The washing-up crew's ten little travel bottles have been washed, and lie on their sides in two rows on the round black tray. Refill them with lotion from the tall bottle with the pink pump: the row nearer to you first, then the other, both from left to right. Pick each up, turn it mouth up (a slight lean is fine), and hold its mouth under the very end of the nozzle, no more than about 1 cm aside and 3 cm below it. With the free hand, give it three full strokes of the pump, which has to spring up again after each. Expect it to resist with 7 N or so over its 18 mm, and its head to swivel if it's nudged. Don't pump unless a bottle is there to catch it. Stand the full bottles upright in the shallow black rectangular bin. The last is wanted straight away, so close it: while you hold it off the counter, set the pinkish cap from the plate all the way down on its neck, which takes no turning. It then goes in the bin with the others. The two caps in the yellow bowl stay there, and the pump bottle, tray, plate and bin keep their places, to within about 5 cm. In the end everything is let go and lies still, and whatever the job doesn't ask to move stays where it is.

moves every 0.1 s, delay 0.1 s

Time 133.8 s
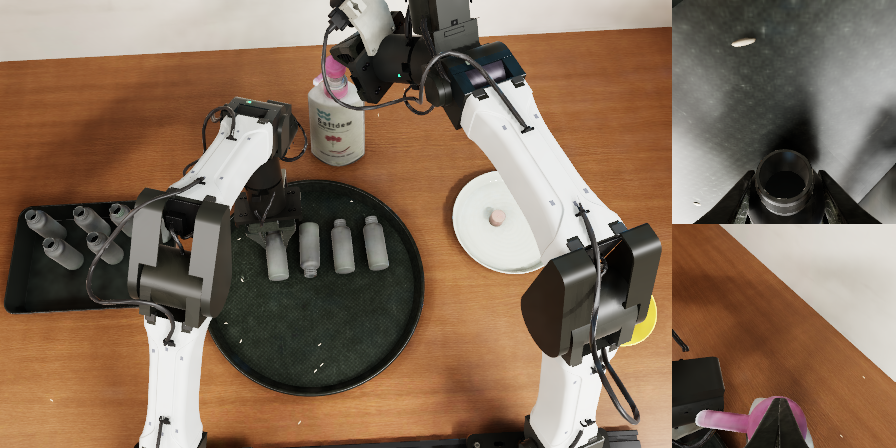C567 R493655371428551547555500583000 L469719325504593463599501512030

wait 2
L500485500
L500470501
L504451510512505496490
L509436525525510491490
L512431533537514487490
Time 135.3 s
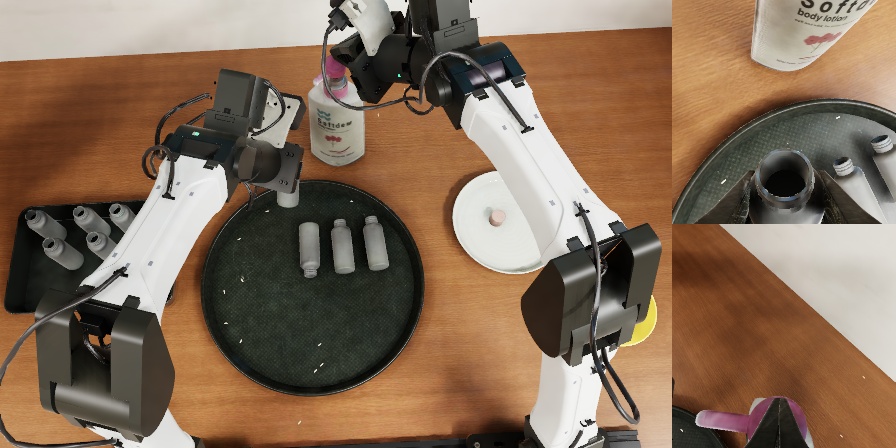C567 R493655371428551547555500583000 L478686347533584543591483463030

L520460523530519490490
L524468523524516492490
L524474523519513494490
L521485518511509496490
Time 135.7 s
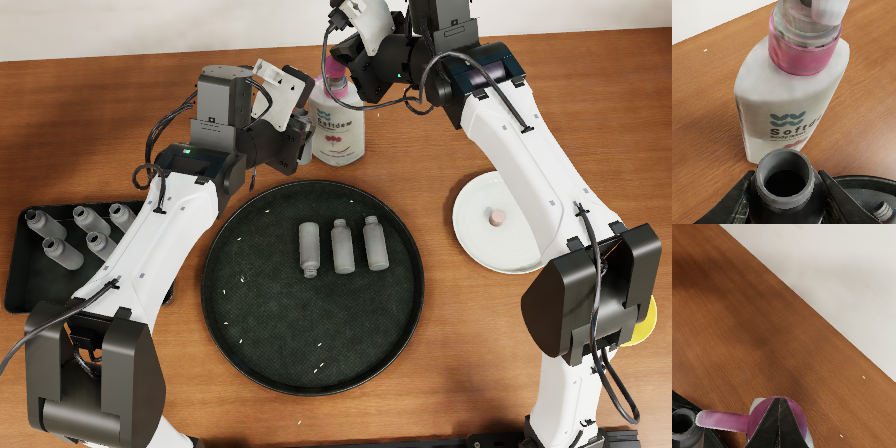C567 R493655371428551547555500583000 L484675358549561562582492444030

L517494515506506498490
L513489511505505498490
L510480509506504498490
L506478508506503498490
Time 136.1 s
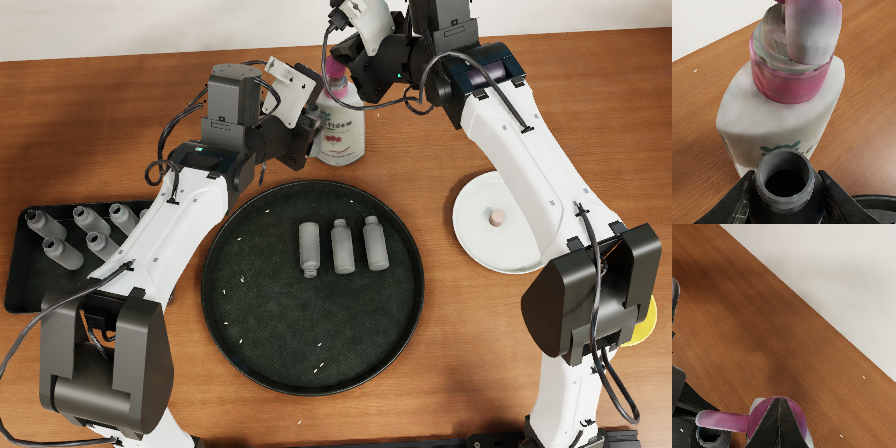C567 R493655371428551547555500583000 L487678361552559562580493440030

L506480507505502498490
L506481506504502498490
L506481506504502497490
L505485504503502498490
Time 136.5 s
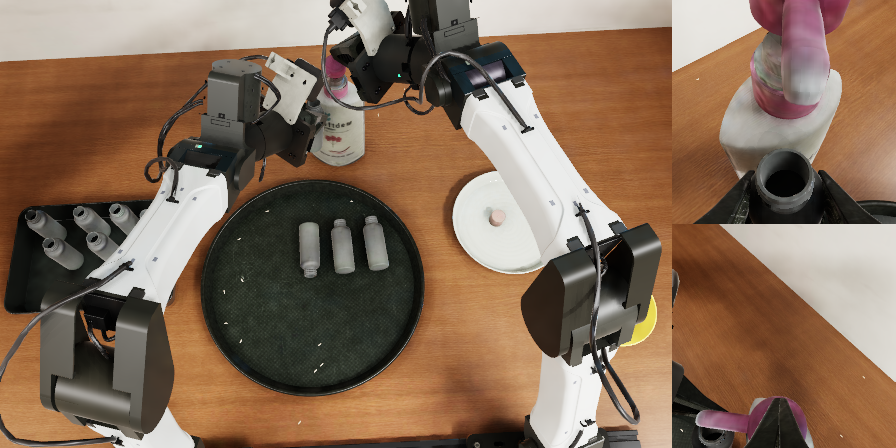C567 R493655371428551547555500583000 L488675362552557563579494439030

L503493502
L501497501
hold
hold
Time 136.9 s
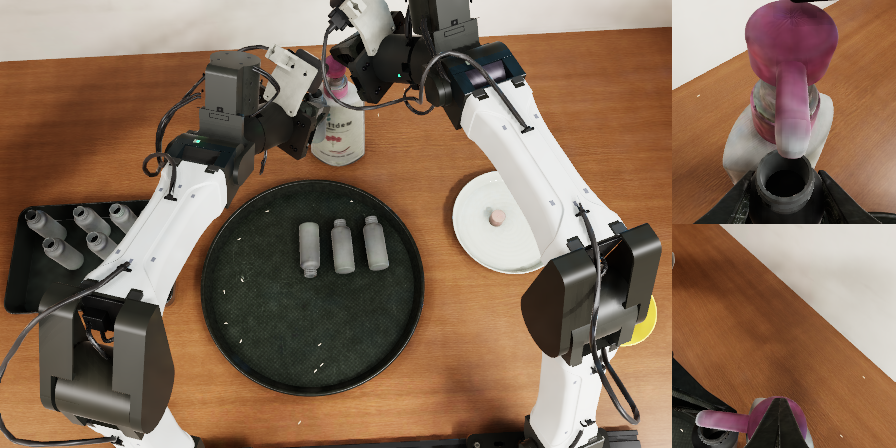C567 R493655371428551547555500583000 L489672363554555564578495438030

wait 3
R502527500495501498500
R505554500491502495500
R508575497487503492500
R511592494482504490500
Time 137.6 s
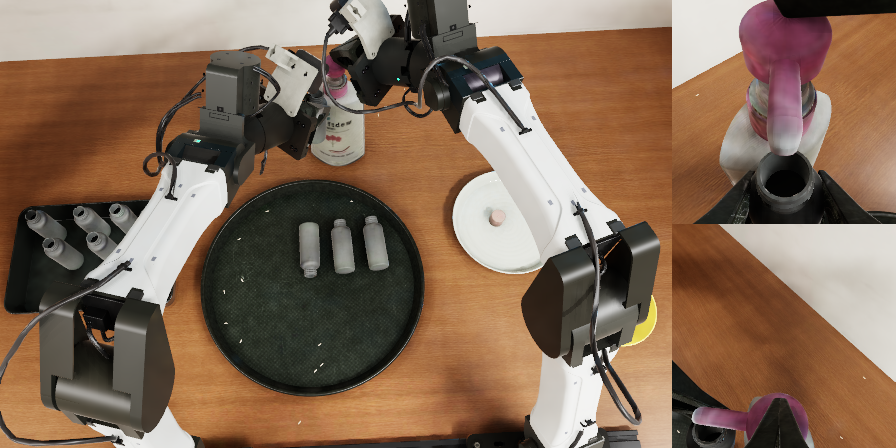C567 R493656371428550548555500583000 L489672363554555563578495438030

R512599494480504489500
R512600493479505488500
R512591494480505489500
R512588494480505489500
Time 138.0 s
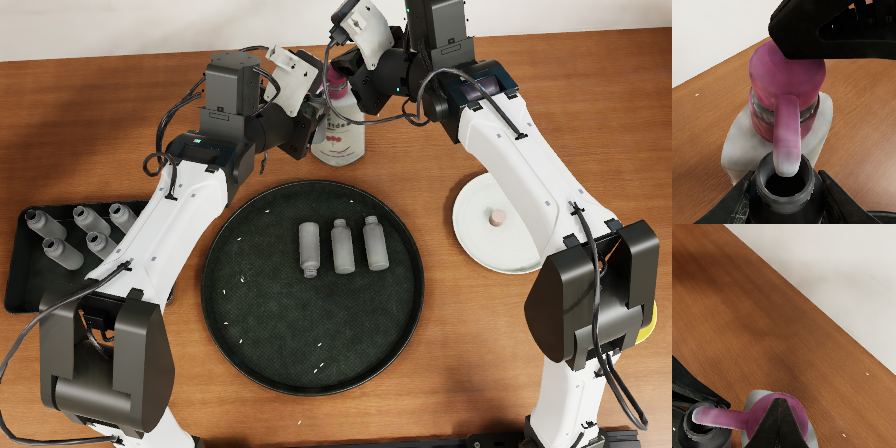C567 R493661371428550548555499583000 L489673363554555563578495438030

R507552498487503493500
R501515502494501497500
R500497501496500499500
R498479503500500501500
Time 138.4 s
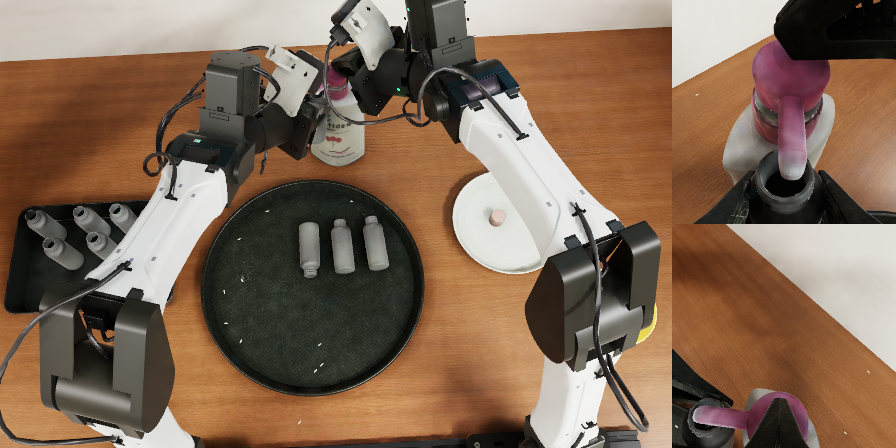C567 R493658370428551548555500583000 L489673363554555563578495438030

R498490503
R499502503
R501530504494501497500
R503556504490502495500
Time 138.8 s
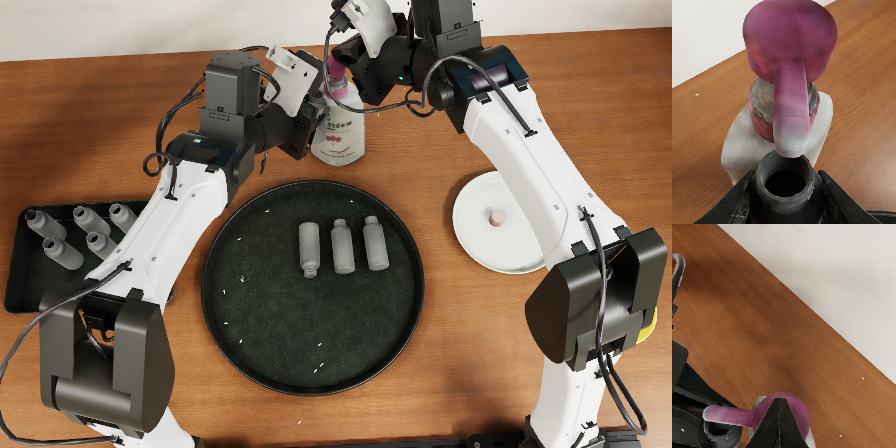C567 R493654370428550548555500583000 L489673363554555563578495438030

R506579501485503492500
R509595499482504490500
R510599496480504489500
R511601495479504489500
